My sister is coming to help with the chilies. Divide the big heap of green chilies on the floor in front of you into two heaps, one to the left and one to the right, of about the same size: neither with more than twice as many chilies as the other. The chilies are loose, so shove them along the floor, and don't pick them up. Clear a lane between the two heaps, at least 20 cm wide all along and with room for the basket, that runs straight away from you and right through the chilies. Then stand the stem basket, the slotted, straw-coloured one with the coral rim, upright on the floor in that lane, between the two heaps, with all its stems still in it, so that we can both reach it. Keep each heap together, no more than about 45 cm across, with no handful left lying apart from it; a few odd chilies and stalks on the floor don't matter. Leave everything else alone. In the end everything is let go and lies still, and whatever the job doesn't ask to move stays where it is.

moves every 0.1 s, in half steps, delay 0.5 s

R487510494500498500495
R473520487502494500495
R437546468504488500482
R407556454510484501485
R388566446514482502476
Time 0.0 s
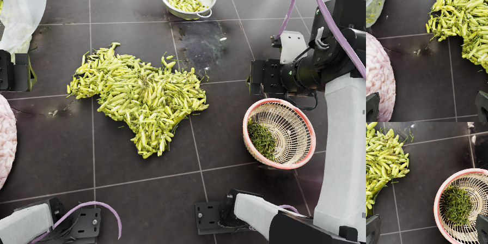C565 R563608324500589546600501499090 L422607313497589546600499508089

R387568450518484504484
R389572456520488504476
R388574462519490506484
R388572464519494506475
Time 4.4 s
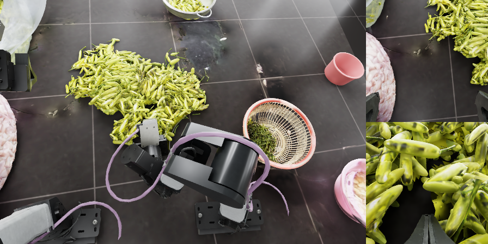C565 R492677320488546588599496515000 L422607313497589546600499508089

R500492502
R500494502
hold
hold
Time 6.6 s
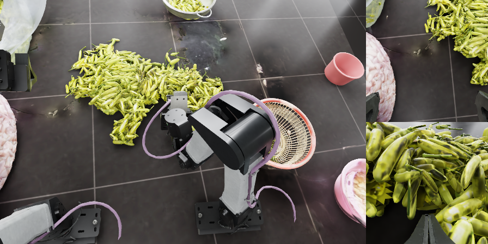C565 R514674346489541590599504511000 L422607313497589546600499508089

R470516468497490496500
R439516438498496498500
R414516411498502498500
R410502410504510500500
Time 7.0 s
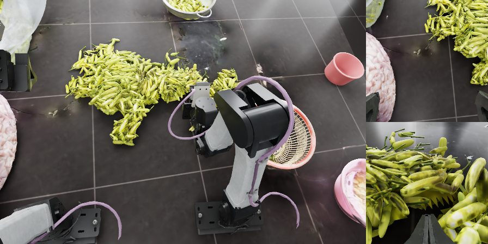C565 R531674357490540591600504509000 L422607313497589546600499508089

R424490418508520503500
R433486421511526505500
R445488425509528505500
R453496426505530505500
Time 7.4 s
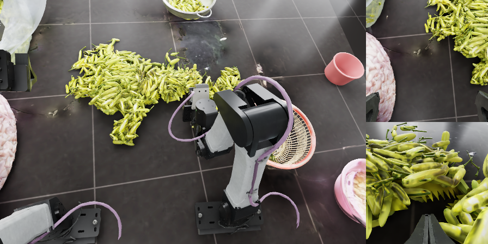C565 R527676351488543590599501512000 L422607313497589546600499508089

R465498439504530502500
R468498448504528502500
R478502453502526500500
R482508451500522498500
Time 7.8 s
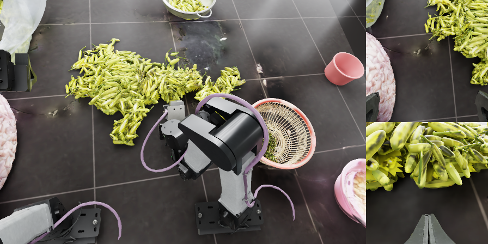C565 R508676336488541590599500513000 L422607313497589546600499508089

R484506466500520496500
R483504478500518496500
R480504516500516496500
R472506545499512494500
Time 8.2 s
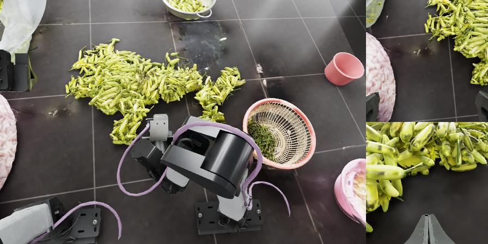C565 R498675325494538592600502505000 L422607313497589546600499508089

R468512566499508492500
R466522578498508488500
R462526580496504485500
R452526579496500487500
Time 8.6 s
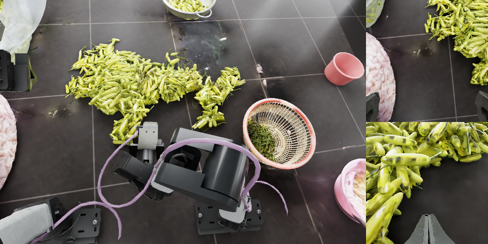C565 R491674319500537593600504499000 L422607313497589546600499508089

R445526582493496489500
R441526589493496493500
R438526593493496495500
R436530591491494495500
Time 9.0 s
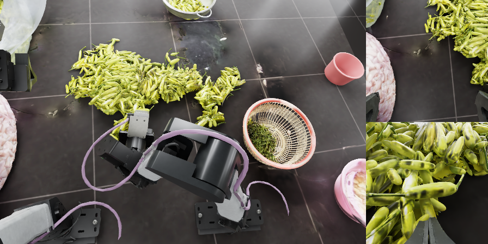C565 R485672329505535594599506492000 L422607313497589546600499508089

R446532578491492495500
R453534569489492495500
R494534546489492495500
R529534530489492495500
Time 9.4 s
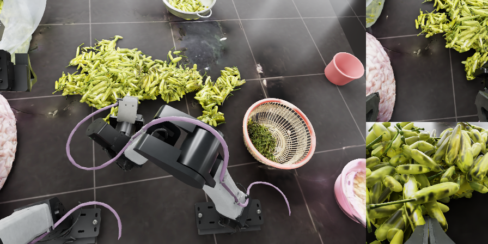C565 R477671341511533594599503488000 L422607313497589546600499508089

R548536516491492495500
R557534511491494493500
R541530509491496491500
R523526507491494491500
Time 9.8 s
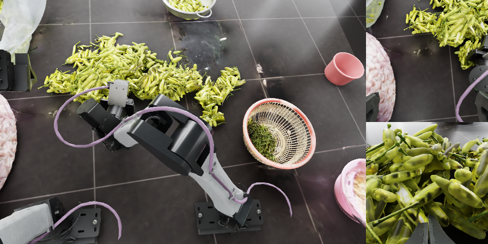C565 R470671353512532594599504486000 L422607313497589546600499508089

R516524504491496489500
R518524504491496489500
R518524504493496489500
R518522504493496491500
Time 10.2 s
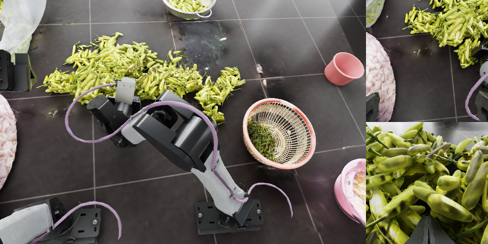C565 R475672356511534594599506486000 L422607313497589546600499508089

R516522504493498491500
R516522502493500491500
R516520500493502491500
R516518500495502491500
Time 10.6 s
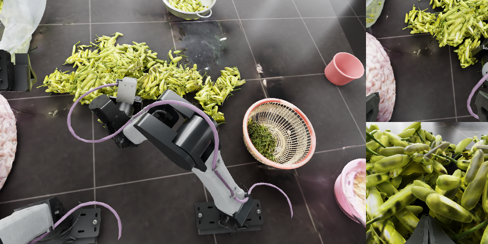C565 R476672356510534593599506487000 L422607313497589546600499508089

R516518500495502491500
R516516500497502492500
R526504503497502492500
R537494509497502492500
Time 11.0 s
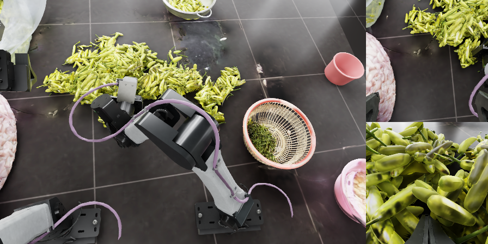C565 R475673356508535593599506490000 L422607313497589546600499508089

R570492521497500492500
R591488533499498494500
R607484548502496500500
R606478558507494507500
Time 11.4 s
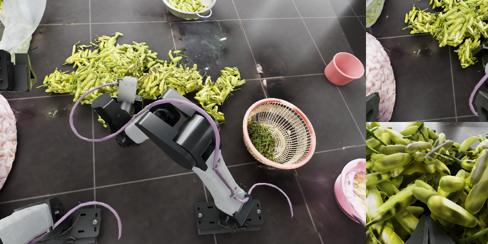C565 R476673356507535593599505490000 L422607313497589546600499508089

R587470561512488514500
R571464561516482518500
R572460565520482517500
R582464567518484514500
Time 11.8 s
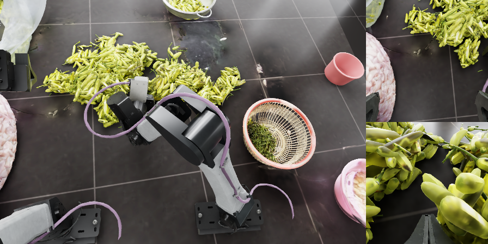C565 R489676358511541591599496490000 L422607313497589546600499508089

R583466565517484512500
R575470562517482512500
R535472545515484510500
R500474532515486510500
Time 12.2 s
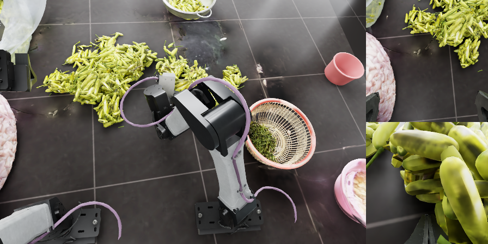C565 R510680365509544589600495492000 L422607313497589546600499508089

R435478506513486508500
R396480493513490508500
R361480481513492508500
R348482475511498509500
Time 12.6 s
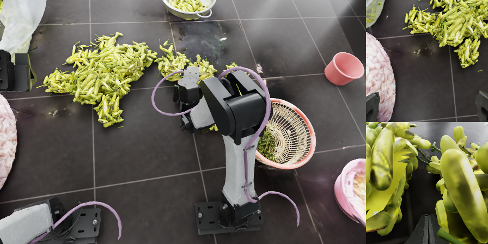C565 R528679373506544590600498495000 L422607313497589546600499508089

R356482478509504511500
R361480481508508513500
R369482504508512513500
R374486527508516513500
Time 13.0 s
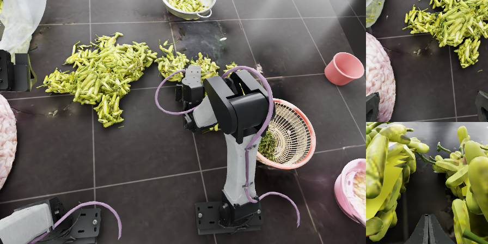C565 R524679373502544590600497499000 L422607313497589546600499508089

R381488552508518513500
R388488561509520511500
R390496559507520509500
R388500555505518507500
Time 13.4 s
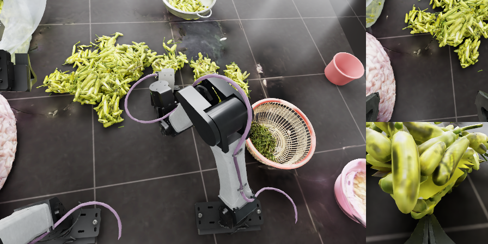C565 R502679368499543590600496503000 L422607313497589546600499508089

R405500538505512509500
R411498519503504510500
R456496501502500512500
R493494495504498513500
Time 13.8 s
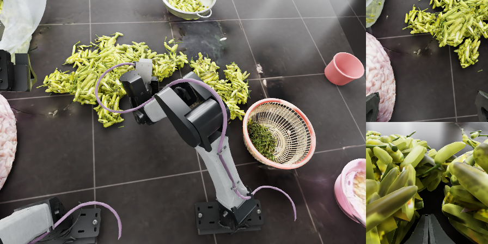C565 R486677377505540591600497495000 L422607313497589546600499508089

R507496495504496515500
R512486499508496515500
R501474506508496515500
R491474507508498513500
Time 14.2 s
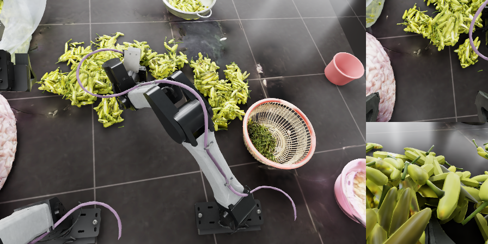C565 R479677386515540591599495486000 L422607313497589546600499508089

R477474503506496513500
R472474501506496513500
R472474501506496513500
R472474501506496513500
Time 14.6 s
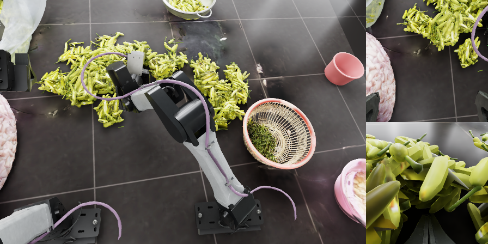C565 R482679385515541590599495486000 L422607313497589546600499508089

R474474501507494511500
R475476503507496511500
R481476504507498511500
R485476504509500509500
R487476504507500507500
R490480503507500505500
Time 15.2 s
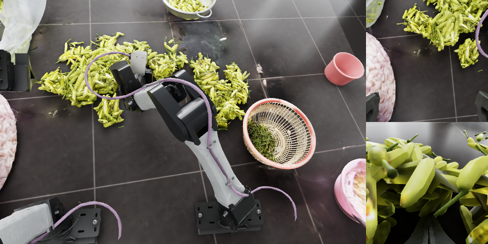C565 R484679385515541590599495486000 L422607313497589546600499508089

R494484503506500503500
R498492504
hold
R504502500
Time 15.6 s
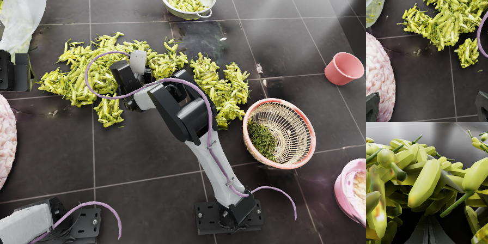C565 R482679385512541590599498487000 L422607313497589546600499508089

R504504500
R504504500
R504504500
R504504500
